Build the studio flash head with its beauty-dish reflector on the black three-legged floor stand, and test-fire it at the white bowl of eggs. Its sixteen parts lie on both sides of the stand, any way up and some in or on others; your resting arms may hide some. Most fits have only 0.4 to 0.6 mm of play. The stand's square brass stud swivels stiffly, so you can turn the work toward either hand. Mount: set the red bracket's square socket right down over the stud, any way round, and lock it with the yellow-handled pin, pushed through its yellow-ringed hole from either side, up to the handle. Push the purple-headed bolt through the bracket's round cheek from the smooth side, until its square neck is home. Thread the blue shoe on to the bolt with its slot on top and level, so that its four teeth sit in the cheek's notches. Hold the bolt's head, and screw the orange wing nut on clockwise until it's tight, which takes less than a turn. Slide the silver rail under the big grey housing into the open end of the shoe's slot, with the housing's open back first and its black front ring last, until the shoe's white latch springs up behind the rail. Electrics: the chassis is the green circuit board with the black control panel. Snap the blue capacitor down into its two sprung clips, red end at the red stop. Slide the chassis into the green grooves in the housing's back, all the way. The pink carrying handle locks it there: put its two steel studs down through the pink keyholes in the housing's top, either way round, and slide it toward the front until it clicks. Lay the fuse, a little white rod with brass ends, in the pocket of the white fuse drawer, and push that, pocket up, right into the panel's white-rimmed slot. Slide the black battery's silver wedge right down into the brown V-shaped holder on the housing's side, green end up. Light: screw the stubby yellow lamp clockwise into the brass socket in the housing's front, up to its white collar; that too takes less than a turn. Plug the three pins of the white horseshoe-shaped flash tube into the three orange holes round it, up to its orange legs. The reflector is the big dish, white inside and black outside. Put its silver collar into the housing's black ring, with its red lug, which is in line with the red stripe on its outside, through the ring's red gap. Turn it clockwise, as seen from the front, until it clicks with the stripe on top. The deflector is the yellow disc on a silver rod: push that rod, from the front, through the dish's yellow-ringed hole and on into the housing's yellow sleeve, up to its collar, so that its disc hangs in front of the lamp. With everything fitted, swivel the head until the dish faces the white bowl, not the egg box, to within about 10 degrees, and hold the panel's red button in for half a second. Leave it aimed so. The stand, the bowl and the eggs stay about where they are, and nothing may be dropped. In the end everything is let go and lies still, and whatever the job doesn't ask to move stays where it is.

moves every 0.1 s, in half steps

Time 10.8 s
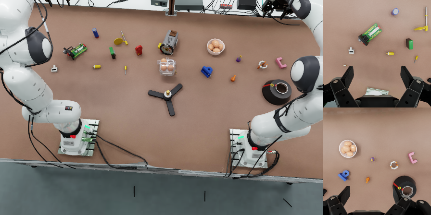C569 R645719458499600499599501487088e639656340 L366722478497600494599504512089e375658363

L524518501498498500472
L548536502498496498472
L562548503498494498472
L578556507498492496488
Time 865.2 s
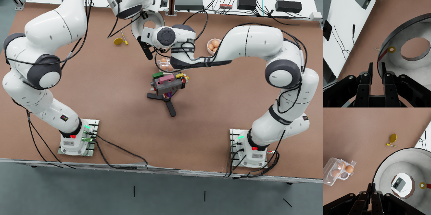C569 R493742437485581557451444567005e612668357 L472715467486583554547553430019e393656349

hold
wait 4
L503478484
L507456470
R502510508496508500495 L504434452492496498540
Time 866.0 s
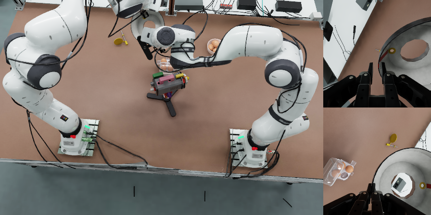C569 R493742438485581557451444567005e612668357 L473713467487583554548553430019e393656349

R501520516492514502495 L495422434484494495540
R499526518488516502495 L489426430482494493540
R497526516484524507495 L458454442478492491528
R496524512480530509495 L430484451474490489516
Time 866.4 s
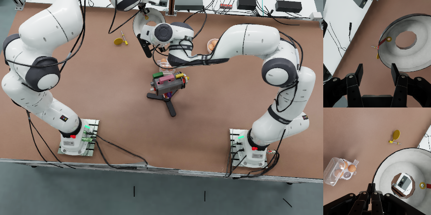C569 R494745440490584553455448573005e610671359 L472704461489588547552545428058e392655347

R498518508480534509495 L412508460472488489500
R500514506482534509495 L399526472474488489500
R502512506482534507495 L395540476476490491500
R506512506482536507495 L393548474478492493500
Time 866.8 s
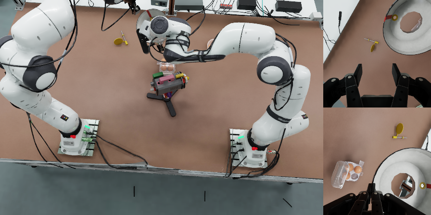C569 R496747441496589546468455583005e607674362 L460707461491593535558533426060e389654346

R504508506486528507495 L417538471484494495500
R506508506486528507495 L421540471486494495500
R508510504486530507495 L423542473488494492500
R514510503484534507495 L415548477486494491500
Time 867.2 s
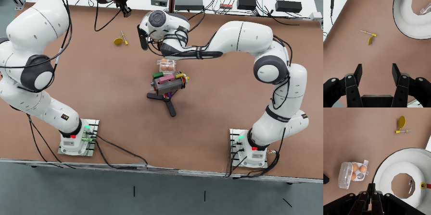C569 R498749441500592539479462590005e606676364 L450713461491596527561526425060e386654344

R508506504488528504495 L429538479490496492500
R510506504488530504495 L425540481490494492500
R512508504486532505495 L425542479490494492500
R516510503484536505495 L419548479488494490500
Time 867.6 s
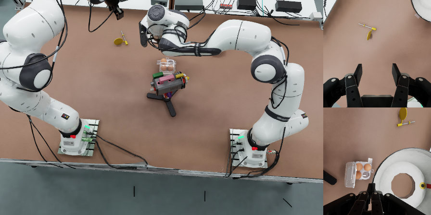C569 R500750441504595532490468594005e604678366 L439720462492598520564521426060e384653344

R512506504488530504495 L433538481490496492500
R514506505490530504495 L429540481490496490500
R518508503488532504495 L427540481490494490500
R522508501486536503495 L421546481488494490500
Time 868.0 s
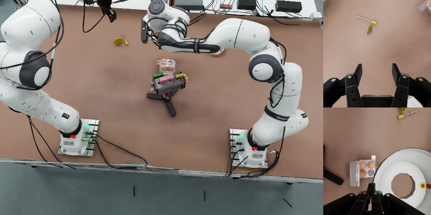C569 R503751441507597525502475597005e603680367 L429726463494599514566515426060e382653344

R518506501490530502495 L435536479490494492500
R518506503490532502495 L433536479490494492500
R520506501488534502495 L433538481488494490500
R526508499486536501495 L425546481486494491500
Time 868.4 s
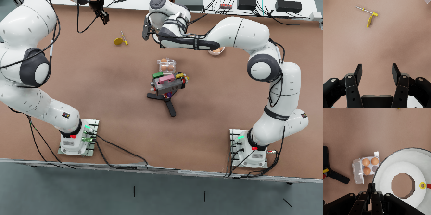C569 R507752441510598517514482597005e603682369 L419732463496600508568509427060e381653345

R518506501490530500495 L439538482488494490500
R526508501488536500495 L453542470492500492500
R534510499484544501495 L470546457494508494500
R540512498482548499495 L501544434502518498500
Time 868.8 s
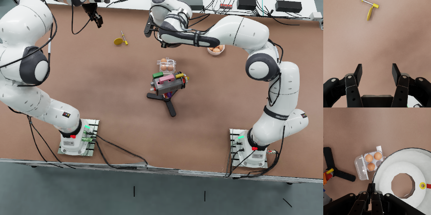C569 R512754440513599508529489595005e602684370 L411738462497600504567505426060e379653344

R542512500482548499495 L522538413510524500500
R538510502484544499495 L536524400514528501500
R538510500484542499495 L541514384518530505500
R538510500484542499495 L535510378520530509500
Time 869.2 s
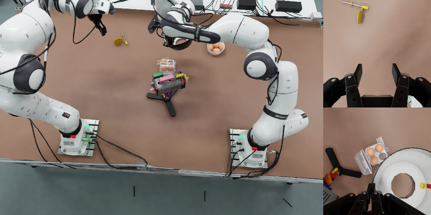C569 R517756439515599496545497589005e603686372 L418743453497600508557508418060e378652337

R540510498486542499495 L529510379520530511500
R530508501490534498495 L514508401516522507500
R532508501490532496495 L510510406516520509500
R534508497488534496495 L510510406516520509500
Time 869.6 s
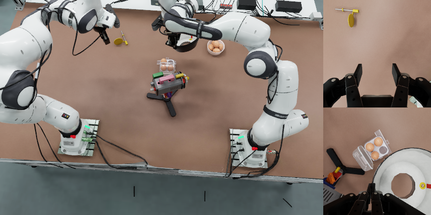C569 R522757438515598488557501582005e604687374 L424744441495599515546516412060e374653325

R538510494486538495495 L518514399518524511500
R532508499490532496495 L512510413516518509500
R534508501490534496495 L512510409516518509500e470522403
R536508499488536496495 L510510408516516511500e468526401
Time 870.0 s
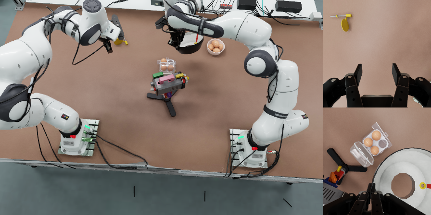C569 R526758437515597480566505575005e605688375 L429746430494598521535522409060e371654316

R540510494486540495495 L514512401518520511500
R534508497490532494495 L505510420516514509500
R538512496488536492495 L507510418518514509500
R542514492486540491495 L507510418518514511500
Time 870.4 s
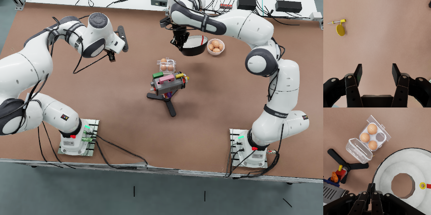C569 R531759436514595471576508565005e608689377 L435747419492596526524527407060e369656308

R542514490486540491495 L507512422518514511500
R548516492482544491495 L513514415521516513500
R554518490480548489495 L512514413521516513500
R546516490484540491495e526496509 L503510432518512509500
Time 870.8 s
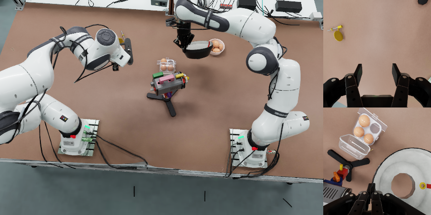C569 R536761435511591460586511550005e610690379 L441749408490594532512533406060e365658303

R548518488484542489495e530494507 L503510432518512511500
R551520484481544487495 L505512430520512511500
R545516480483538485496 L500512442518510511500
R549518480483538485495 L503514436519512513500
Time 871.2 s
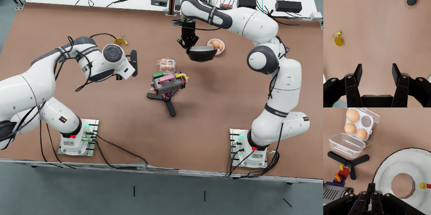C569 R541764434507587451593512534005e613690381 L447751398489592538503538408060e363660299

R551520478481540485495 L505514434519512515500
R545518478483538485495 L502512442519510513500
R547520478481540485495 L505514438519512515500
R549520476479540483496 L509516438521514517500
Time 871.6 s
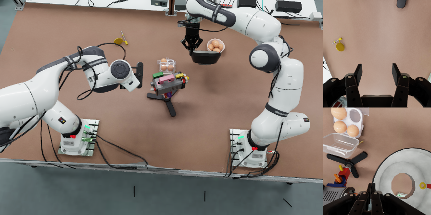C569 R546766432503582443598510519005e617691382 L453753388488589543492543410060e362661298

R545518476481538483495 L508516442519512517500
R545518476479538483496 L516520439519514519500
R541518476479538483495 L524522441519514521500
R541520476479538483496 L534526439519514521500
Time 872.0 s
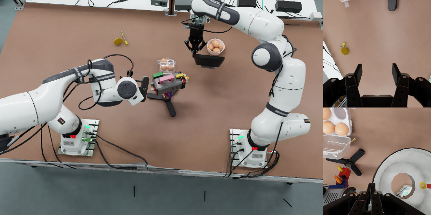C569 R550768431498577436600506504005e620691383 L458756378487585552479549415060e363661296

R533516479483530485495 L526522457515510517500
R533516479483530485496 L532528459513510519500
R531516477481532485496 L538530460513510521500
R531516477481534485496 L542534460513512523500
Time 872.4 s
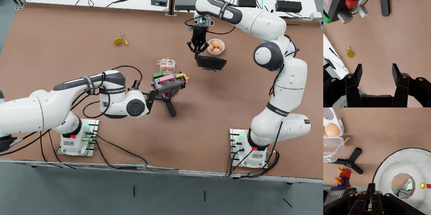C569 R553770429493572431600502492005e623691384 L465759369485580558467552421060e368660298

R531516479483530485496 L537530468511508520500
R529516481485528485495 L533530479511506520500
R525514481485526487495 L526524491509504518500
R519512481487524487496 L522522497509502516500
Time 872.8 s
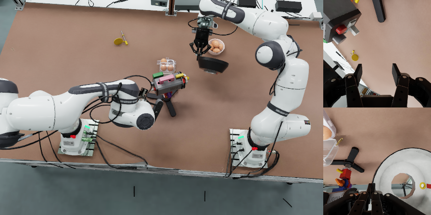C569 R556772428489567427599498483005e626691385 L472762364483576563457552426060e376657303

R519512483490522488496 L518520497509502514500
R517512485490520488495 L512518500508500512500
R515510487492520488496 L508516502508500510500
R513510487492520488495 L504514504508498508500
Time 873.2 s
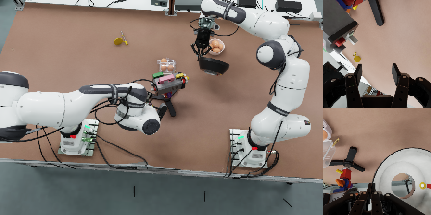C569 R557772427487565425598496479005e627692385 L476764361482574564452551428060e382656308

R513510487492518490496 L504512504508498508500
R513510487494518490496 L502512504508498508500e536494541
R513510487494516490496 L500510504508498508500
R512510490494516490496 L496510506506498506500
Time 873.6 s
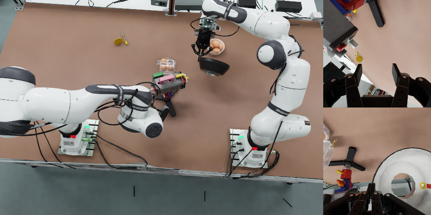C569 R558773426485563424597494476005e628692385 L478765360482573566450551430060e386655312

R512508490496514490495 L492508508504496504500
R510506492496512490496 L490506512506496504500
R510506492498512492496 L487502515508496504500
R508506492498512492496 L487502515508496504500
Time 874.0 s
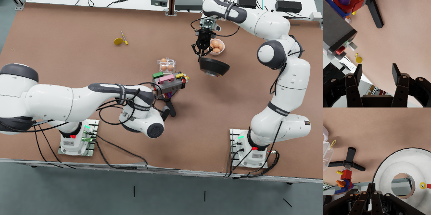C569 R558774426484563424596493474005e628692385 L478766360481573566449550430060e388655314

R508504492498510494495 L487502513508496502500
R508500490498506496496 L488502510506496502500
R506494492 L492502506
R502492494 L494504504
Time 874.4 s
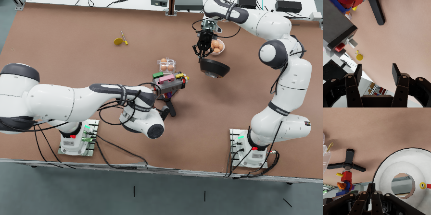C569 R559775426483562423595490470005e630691385 L477766361479571567450552430060e388655314

R500492496 L496502502
R498494498
hold
hold
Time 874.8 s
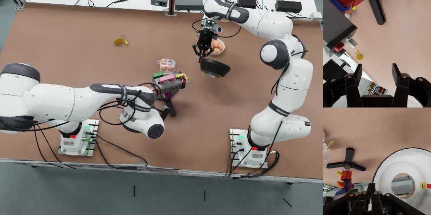C569 R559773425483563424595490471005e630690384 L477766361479571567450552430060e388655315

R500504502
R500504502
R500504504
R500504504
R500504504
R500504504
R500504504
R500504504
R500504504
R500504504
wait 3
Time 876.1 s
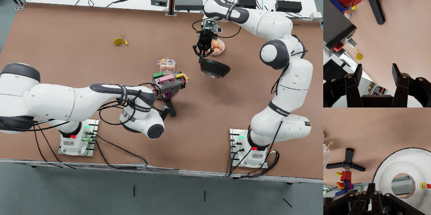C569 R559774425483562424595490470005e630690385 L477766362479571567450551430060e389655315

R506506498492512496495 L518510491502506506500
R514514491482524491495 L535518483504510512500
R519520485473536487495 L549528476507512518500
R517518483476530489495 L557538470499508514500
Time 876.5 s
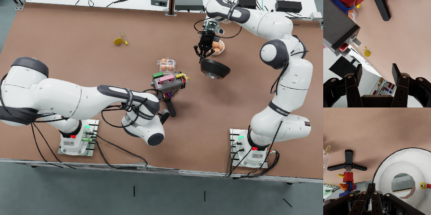C569 R561776425477558422591484462005e631691385 L479765361480561576442555440060e395656324

R517520477474532489495 L575556465491508516500
R511516476474532489495 L585570473489508524500
R509516474471536487495 L589576474495510530500
R509514474475530487495 L581572475499510530500
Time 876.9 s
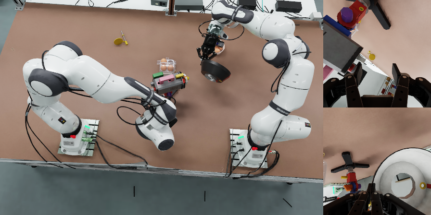C569 R563779423467549419584475451005e635693386 L489772360479559578432548445060e414664347

R509514474473532487496 L581570481503512532500
R505514474471532487495 L584562493505514536500
R503510476475528487495 L572546499505514532500
R503512476473530487495 L573546511507512536500
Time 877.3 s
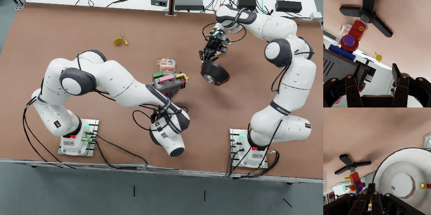C569 R564782422458541419575465444005e638693387 L499781359477552582421539452060e431677351

R501512474471532487496 L573550521508514538500
R499510476474528489495 L561542520507510532500
R499510474472530489495 L555550528507510536500
R497510474469532487495 L554552538508512540500
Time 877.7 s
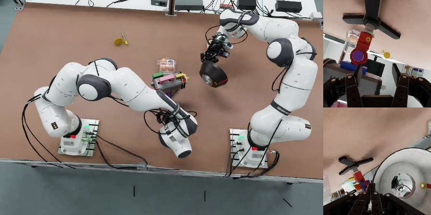C569 R564784420449533421565454439005e641693387 L507787363475544587412528461060e440688350

R495508478474526489495 L543542534505510534500
R495510476470528489496 L536544545505508536500
R491510476466532489495 L530544555508508540500
R487510475462538490496 L523538561508508542500
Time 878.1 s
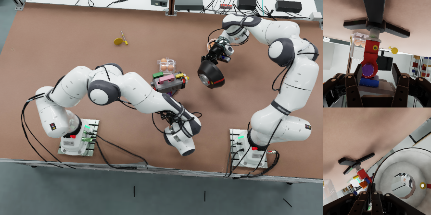C569 R563786419439524425553443438005e644694387 L512793371474535590406514468060e446696349

R487512473460540490495 L515538561508506540500
R485508473460538490495 L504532552505504530500
R485506475460536490495 L500524546505502522500
R483502477462532492495 L495516536503502514500
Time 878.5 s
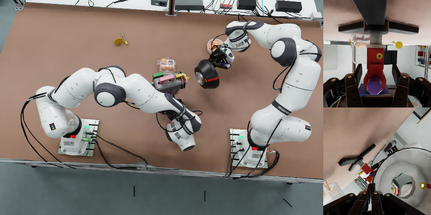C569 R561789417426513434540430441005e647694387 L513797380472528592404502470060e448702350

R481500477466530491496 L495512532500500510500
R483498479468526493495 L495510528498500506500
R483496479470524493496 L495512528
R479492477478516495495 L493514528
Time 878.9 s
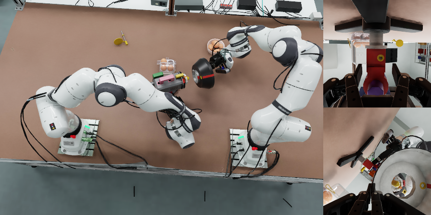C569 R557789416418506442532421448005e648694386 L512798384471526592405501470060e448702351

R473492475486512495495 L493518528
R469490475492506496495 L495518522496502504500
R465490473494504496496 L497516514494502502500
R471488475496502496496 L498516508494502502500
